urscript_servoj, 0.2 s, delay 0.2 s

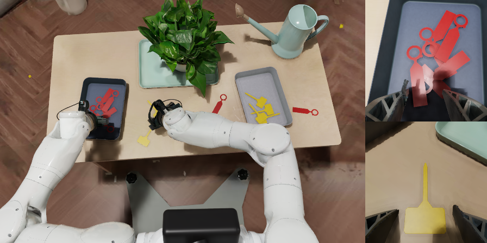R joints -19 -81 -18 -73 102 22 -31, 491 124 13, 46 38 -81, 64 -77 0, 65. L joints 65 -21 -51 -97 -97 51 33, 450 380 65, 40 3 -91, 1 -100 -3, 41. Camera 74 30 1177, 31 0 -95, -1 -100 0
servoj([-0.3318, -1.4125, -0.3101, -1.2661, 1.7734, 0.3893, -0.5387]) # right
rq_move(54) # right
servoj([1.1421, -0.3724, -0.8967, -1.7003, -1.7012, 0.8864, 0.5787]) # left
rq_move(128) # left

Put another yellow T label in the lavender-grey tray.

servoj([-0.3476, -1.4107, -0.2962, -1.2595, 1.7622, 0.3937, -0.5362]) # right
rq_move(147) # right
servoj([0.8157, -0.3789, -0.6157, -1.6301, -1.7885, 1.0301, 0.5341]) # left
rq_move(127) # left
